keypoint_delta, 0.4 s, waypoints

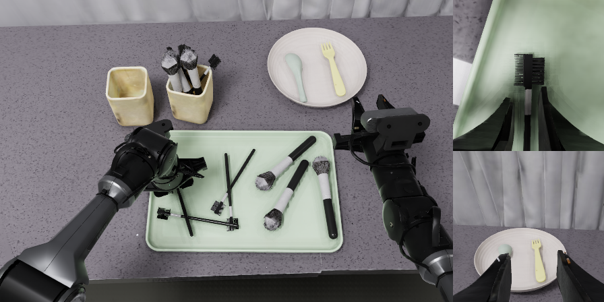R 235 663 444, -10 16 98, 99 2 10, 36. L -112 840 377, 4 98 19, 95 -10 31, 24. Camera 857, -1 88 47, 100 1 0

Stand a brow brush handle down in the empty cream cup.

R500500500496500500505500500 L500502500479502495524498509
